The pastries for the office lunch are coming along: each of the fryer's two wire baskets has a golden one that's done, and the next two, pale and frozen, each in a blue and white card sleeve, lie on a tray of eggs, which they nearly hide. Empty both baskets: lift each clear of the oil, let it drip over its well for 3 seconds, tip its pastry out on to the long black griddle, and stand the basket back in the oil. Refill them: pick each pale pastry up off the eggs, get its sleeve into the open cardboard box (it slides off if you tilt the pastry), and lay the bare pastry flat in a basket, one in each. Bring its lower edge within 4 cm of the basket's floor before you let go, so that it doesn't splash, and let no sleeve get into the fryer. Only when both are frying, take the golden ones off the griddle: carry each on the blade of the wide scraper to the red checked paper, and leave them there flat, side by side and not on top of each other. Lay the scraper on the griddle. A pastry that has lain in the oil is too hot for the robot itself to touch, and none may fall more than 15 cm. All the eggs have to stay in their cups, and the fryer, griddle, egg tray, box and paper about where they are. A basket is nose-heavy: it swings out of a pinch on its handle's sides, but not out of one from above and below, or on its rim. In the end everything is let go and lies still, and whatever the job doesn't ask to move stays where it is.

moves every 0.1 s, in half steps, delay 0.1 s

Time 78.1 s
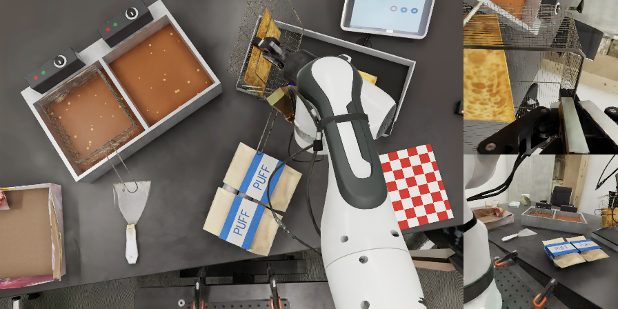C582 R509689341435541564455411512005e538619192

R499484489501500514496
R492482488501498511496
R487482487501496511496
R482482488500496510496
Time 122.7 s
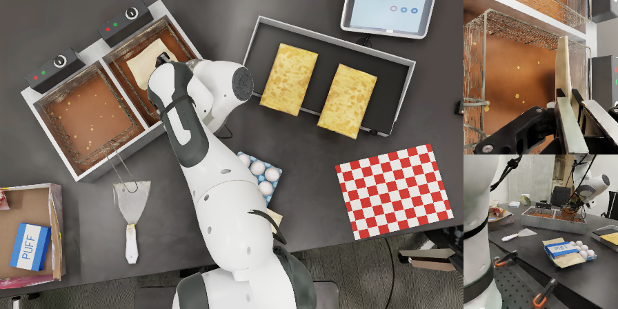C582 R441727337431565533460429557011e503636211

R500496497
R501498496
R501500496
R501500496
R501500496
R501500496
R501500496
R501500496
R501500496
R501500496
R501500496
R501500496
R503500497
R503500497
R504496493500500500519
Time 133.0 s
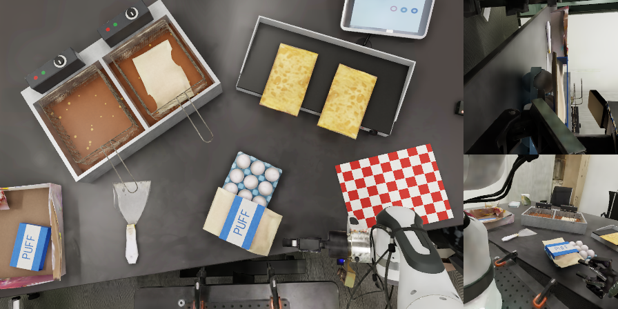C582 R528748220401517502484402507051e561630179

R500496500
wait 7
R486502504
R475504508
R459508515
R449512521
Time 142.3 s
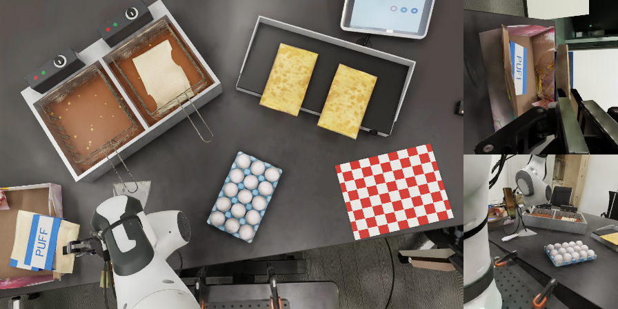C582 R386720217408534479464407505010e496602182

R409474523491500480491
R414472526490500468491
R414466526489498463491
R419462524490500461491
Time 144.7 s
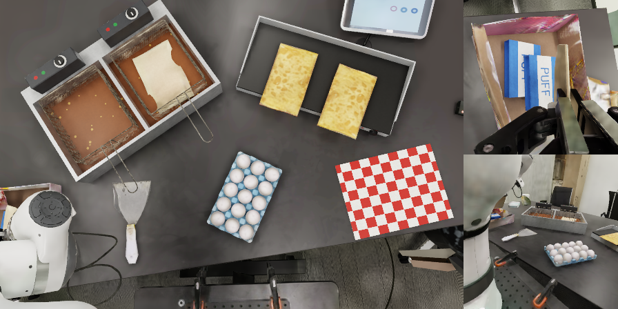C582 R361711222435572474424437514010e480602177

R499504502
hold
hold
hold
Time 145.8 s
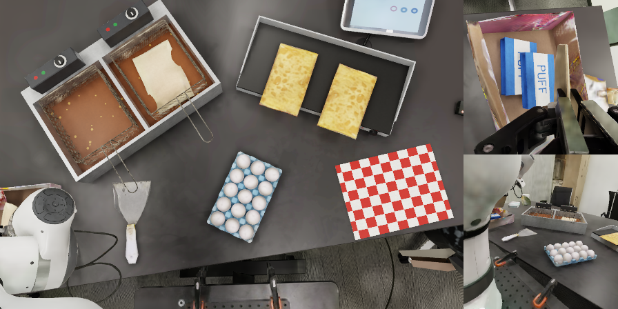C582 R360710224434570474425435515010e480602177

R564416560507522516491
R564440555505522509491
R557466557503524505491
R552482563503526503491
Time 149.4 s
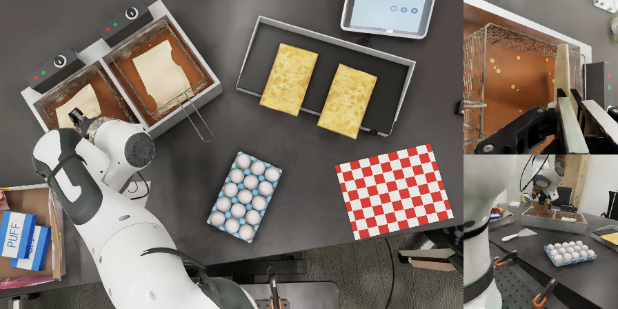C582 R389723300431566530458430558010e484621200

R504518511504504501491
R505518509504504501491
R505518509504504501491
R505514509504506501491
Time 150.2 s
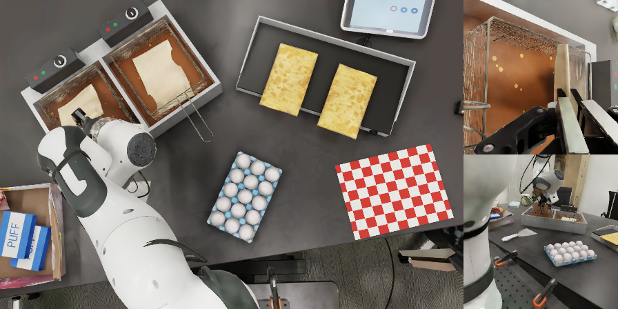C582 R389726301430565530459430558010e483624202

R506502505503506500491
R505502504
R504502501
R504502501
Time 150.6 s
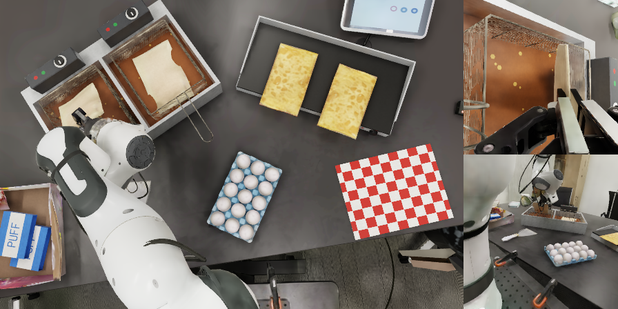C582 R389726301431565532460429558010e483624202

hold
hold
hold
hold
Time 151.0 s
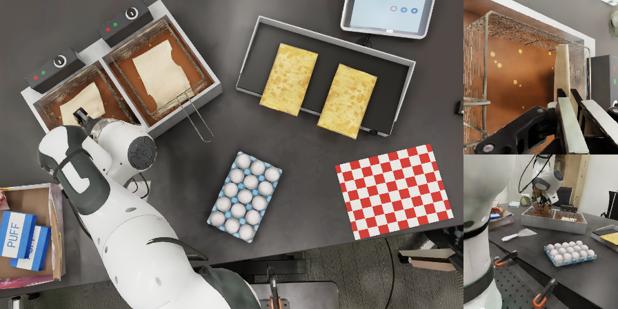C582 R390727302431565533460429558010e484624202

hold
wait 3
R504496495500498500521
R505492491500498500521
R512480482500500500520
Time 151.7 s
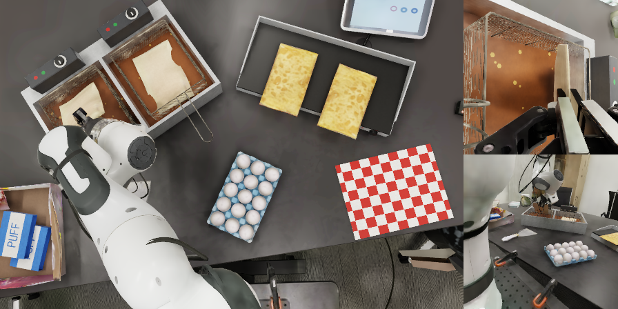C582 R390727301431565533460429558010e484624202

R520470472500500500512
R529460462
R538454451
R549442434499498494500
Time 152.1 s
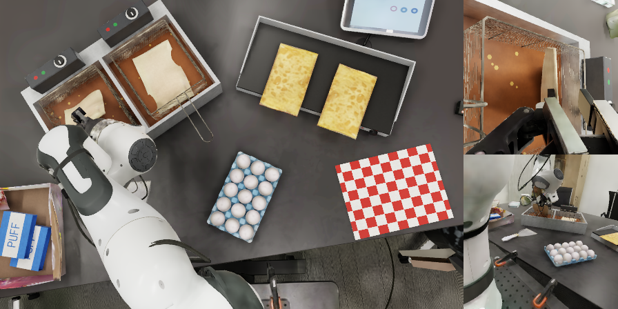C582 R390724300430563533462428557030e485622201

R559434419499496492500
R573446407500490482526
R584462398502484473526
R579480404500484472524
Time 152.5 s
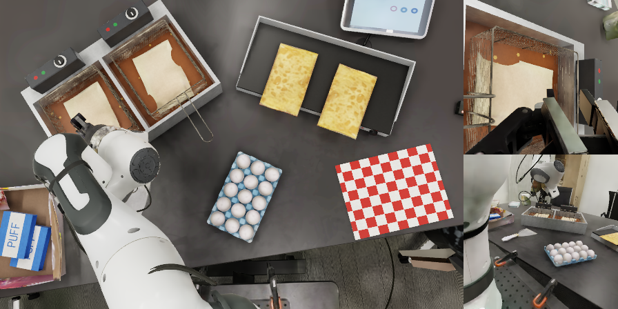C582 R394716295431564534460427556032e488615195

R584494401499482466515
R588502402499480463506
R580502408498480465500
R582500407499480463500
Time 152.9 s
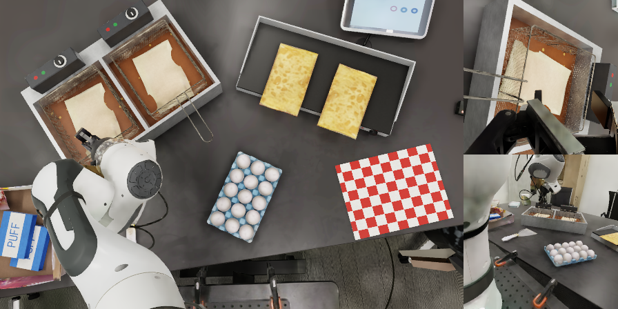C582 R404714286438572532445432549057e490605186

R584498403500480462500
R578496408499484463500
R581496404499484463500
R585496402500482462500
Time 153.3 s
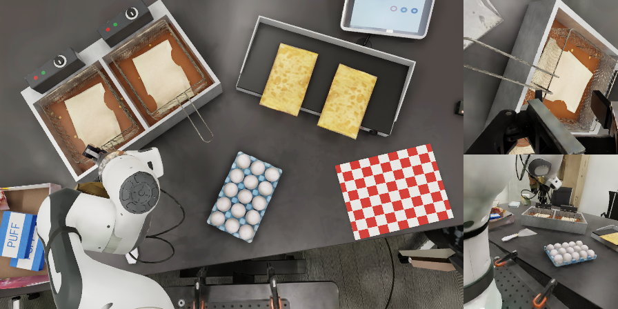C582 R414715276450582528428443539056e490599175

R580496408499484466500
R583498405499484463500
R585500402500482462500
R574502413499486466500
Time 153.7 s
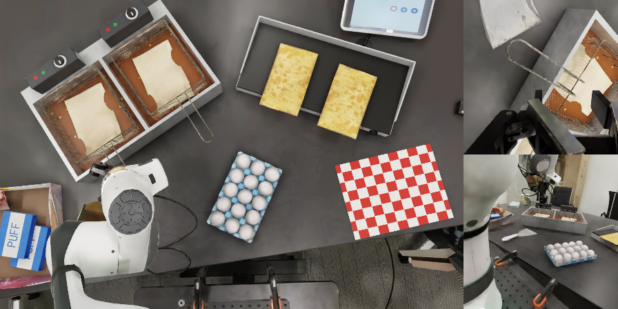C582 R423715267462588527416455529056e491594166

R566512407499486466500
R560522402499484463500
R544540399499484463500
R531554399499484466500
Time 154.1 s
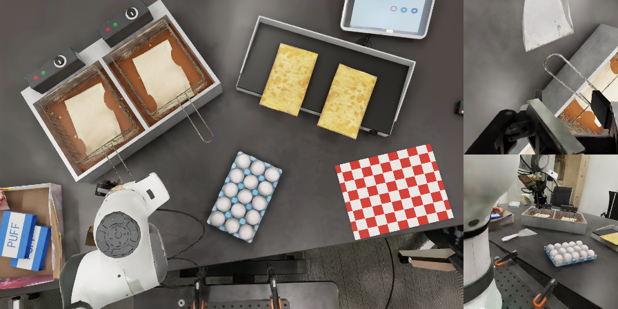C582 R429717257474593526407469519056e493592159

R523544421497490475500
R506550433498492480500
R494554441498494483500
R483560445500494484500
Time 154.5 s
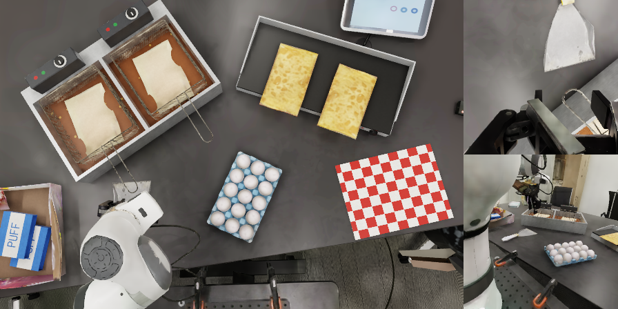C582 R430724246484596524403481512056e492591158

R472574446497494487500
R464580450496494489500
R460586454496494489500
R468570469496498492500
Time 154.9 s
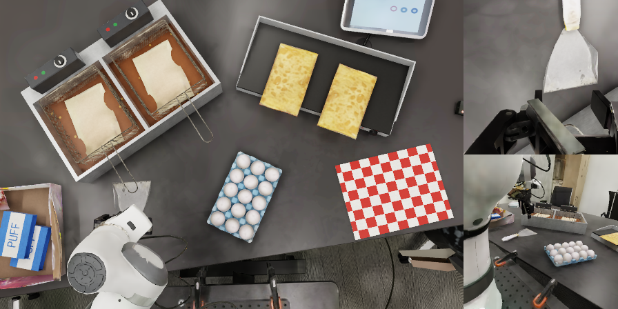C582 R425733238489597523401487507056e490593162

R465570474499498492500
R463572475500496490500
R462576471500494490500
R469566477501496493500
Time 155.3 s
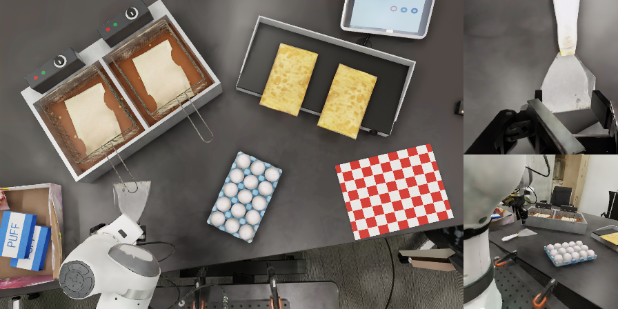C582 R420742232492597521400491503056e485596168

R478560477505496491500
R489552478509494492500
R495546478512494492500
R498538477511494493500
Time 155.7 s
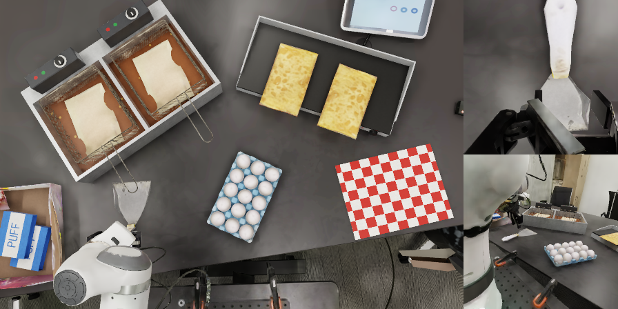C582 R415750227494597522400495498056e478600172

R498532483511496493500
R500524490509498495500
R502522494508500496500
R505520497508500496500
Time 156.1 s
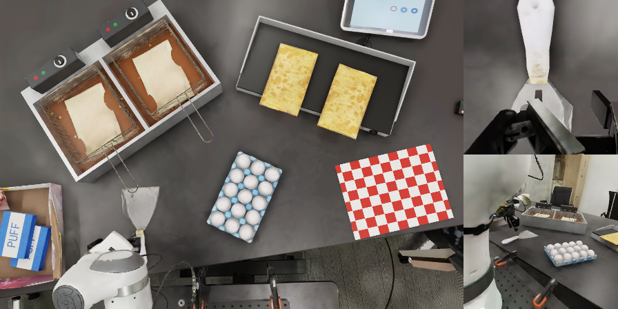C582 R414754223496596526400497495056e474602171

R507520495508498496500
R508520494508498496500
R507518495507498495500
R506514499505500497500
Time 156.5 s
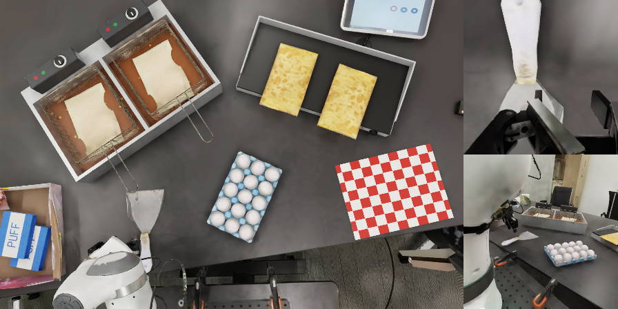C582 R414756221497596529400499493056e471602171

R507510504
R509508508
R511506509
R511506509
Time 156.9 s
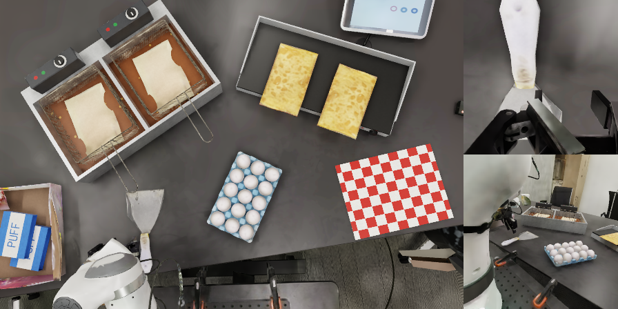C582 R413757220497596529400499492056e470603171

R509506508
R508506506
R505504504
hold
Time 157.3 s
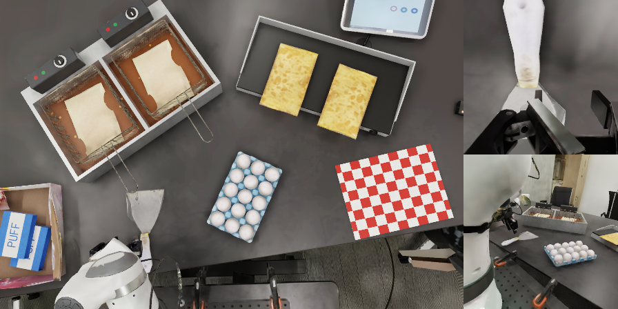C582 R415757221497595530400500493056e470603171

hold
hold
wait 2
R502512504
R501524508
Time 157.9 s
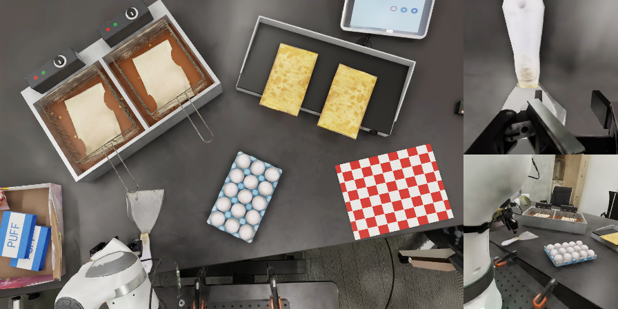C582 R415757221498595530400500493056e469604171

R501532508
R498536506
R494528501
R491526498
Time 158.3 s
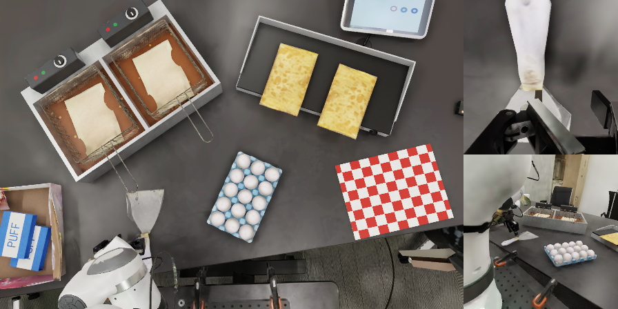C582 R416761222499595531400501493056e467605172

R491522498
R491520498
R493520496
R493520496
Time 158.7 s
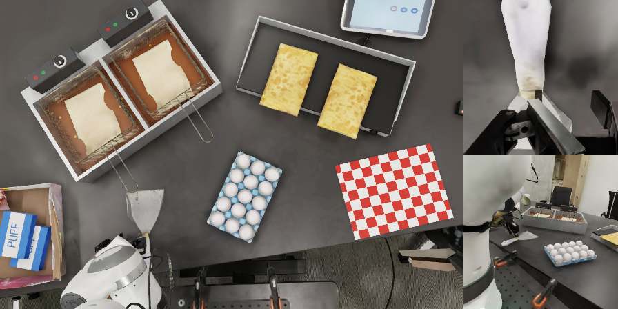C582 R415764222499595532400502493056e465608173

R494520495
R496522492
R496524492
R498524490495500503500
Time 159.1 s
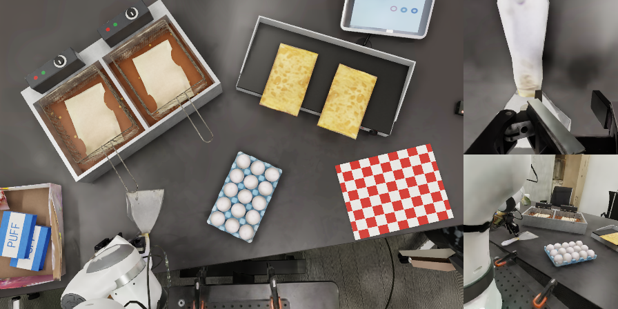C582 R415764223499594533400501493056e464608173

R500524490493500502500
R502524488493500502460
R502524488494500501460
R503524487494500501460
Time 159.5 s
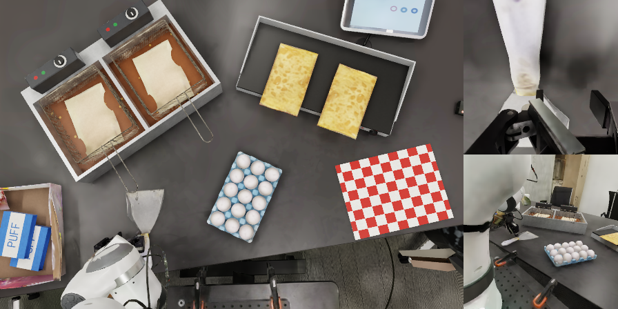C582 R414764223498594533400501493049e464608174

R500518490494500501460
R497508495496500502465
R498502499499500502474
R504502498499500502483
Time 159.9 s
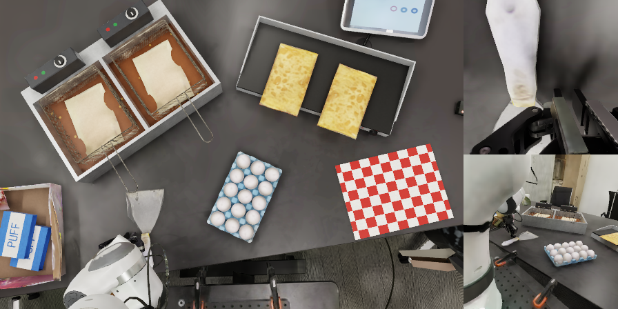C582 R414767222498595531400500493013e462610175

R500500500500500500500
R500500500500500500508
R500500500500500500508
R500500500500500500506
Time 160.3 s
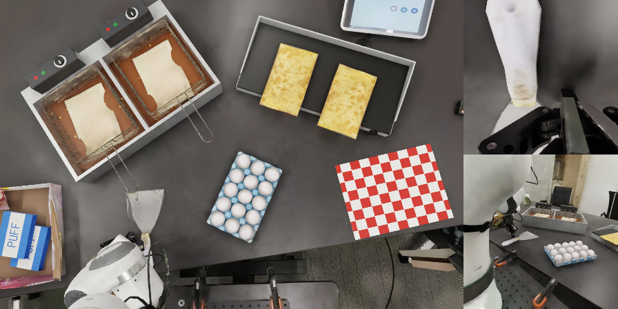C582 R414767222498595531400500493006e462610175

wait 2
R503486500
R503472500
R514458493501500498540
R523446488501500498540
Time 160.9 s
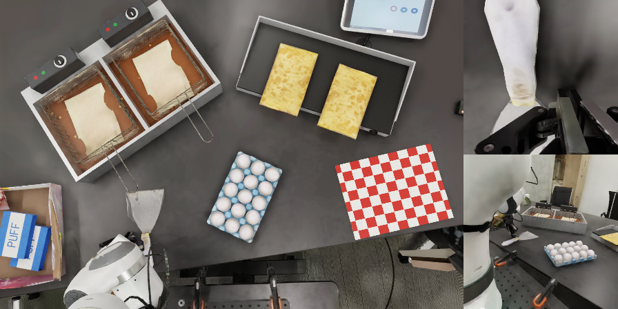C582 R414766223498595531400500493010e463610175

R540446476500498497540
R552452471500498497537
R558460470500498497529
R557466474501498498520
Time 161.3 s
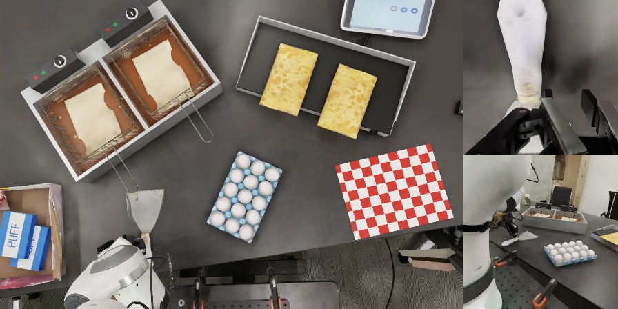C582 R416764221498595531400500493041e465607173

R550470477501498498511
R541472479
R532472480
R528472482
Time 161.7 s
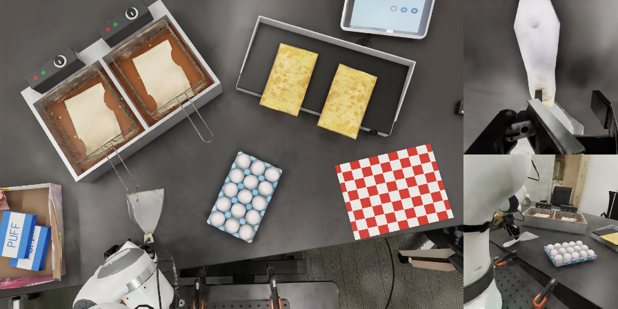C582 R423763218499595530400502491056e467605172

R523470485
R523470485
R521470484
R519472487
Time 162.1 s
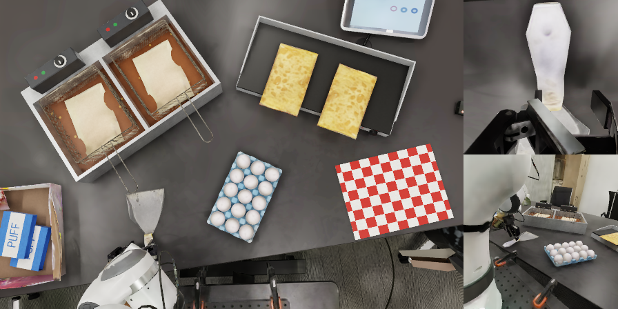C582 R425763217499595530400502491056e468605172

R514472489
R510472490
R509472492
R508472491
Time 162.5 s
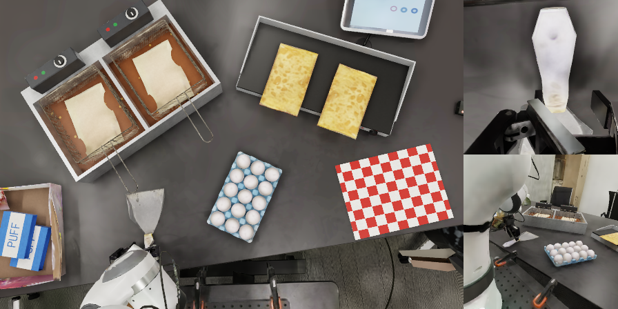C582 R426763216499595530400502491056e468604171

R506472492
R508474494
R505480497
R506488499
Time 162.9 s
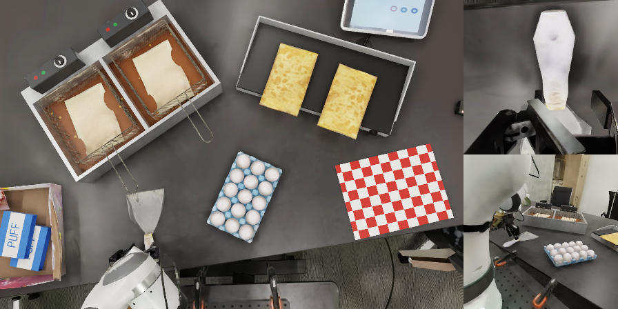C582 R427761215498595531400501491056e470603170

R503496503
R502502504
R502506504
R502506504
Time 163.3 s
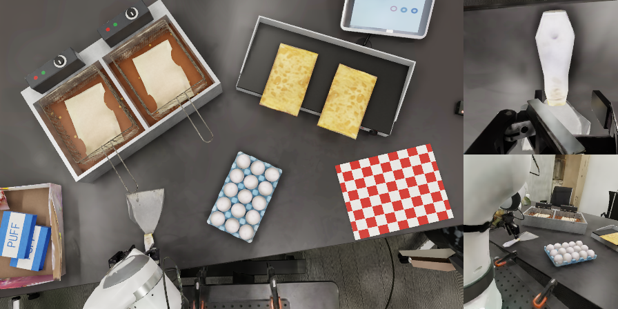C582 R427759215498595531400500492056e472601169

R500506503
R499506502
R499506502
R499506502
R499506502
R499506502
R497506503
R496504502
R496502505
R495500506
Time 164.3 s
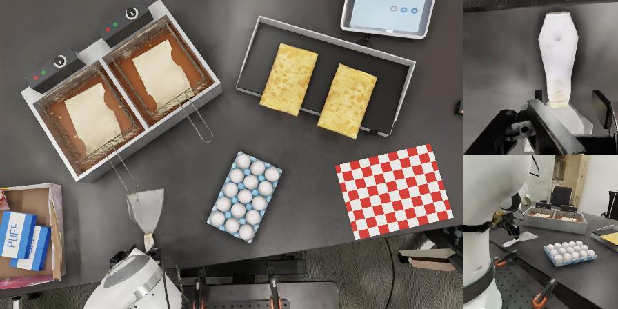C582 R428760215498595531400501492056e472601169

R496500505
R497500503
hold
hold
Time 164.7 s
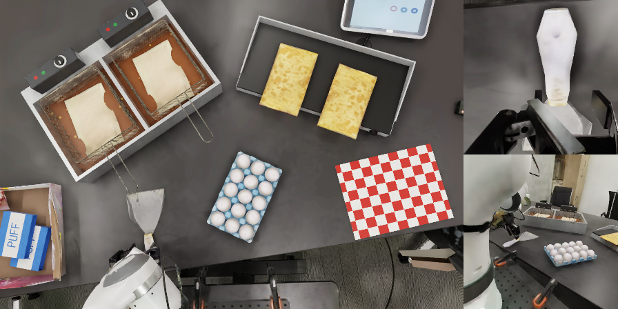C582 R427760215498595531400501491056e471602169

hold
R501502498500498500500
R504502498500496500500
R510506498499490502500
R513510497499488502500
R513514497497490503500
R508520496496492505500
